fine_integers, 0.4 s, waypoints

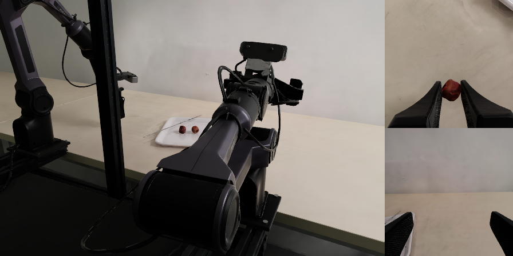R 188 -278 227, 99 12 -9, 12 -99 -7, 100. L 256 234 60, 23 -14 -96, -52 -86 0, 24. Camera -515 -461 380, 83 44 -35, 48 -88 0
18773,-27791,22708,-22273,-654,-20293,9980,25596,23446,5982,29331,-8196,4044,2421

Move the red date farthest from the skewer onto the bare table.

18774,-27792,22711,-22273,-655,-20295,9980,24645,25206,3982,29172,-8654,3944,2158
